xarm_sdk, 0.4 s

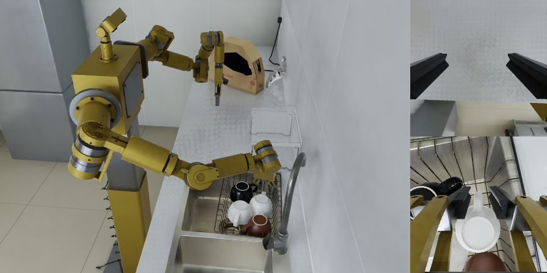R 600 -92 3, 12 44 -89, 98 -22 2, 32. L 347 500 89, -1 3 -100, 1 -100 -3, 91. Camera 465 -1313 1093, -9 82 -56, 99 10 0
right.set_servo_cartesian([599.6, -92.4, 2.8, 178.8, -26.9, 77.9])
right.set_gripper_position(296)
left.set_servo_cartesian([346.8, 499.8, 88.6, -178.3, 0.4, 0.7])
left.set_gripper_position(850)

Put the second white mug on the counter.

right.set_servo_cartesian([597.3, -91.4, -31.7, 179.6, -26.5, 77.4])
right.set_gripper_position(310)
left.set_servo_cartesian([346.9, 499.7, 88.6, -178.3, 0.4, 0.7])
